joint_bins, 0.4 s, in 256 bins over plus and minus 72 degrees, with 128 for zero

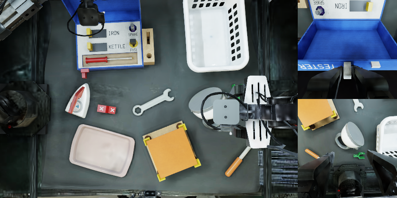R joints 1 -28 19 0 83 2, -6 -206 279, 0 25 -97, 100 1 0, 64. L joints 42 14 -13 16 78 126, 360 154 219, 33 2 -94, -5 100 1, 14. Camera 0 -2 857, 4 1 -100, 0 -100 -1

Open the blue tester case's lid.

128 128 128 128 128 128 255 128 129 126 128 130 129 145
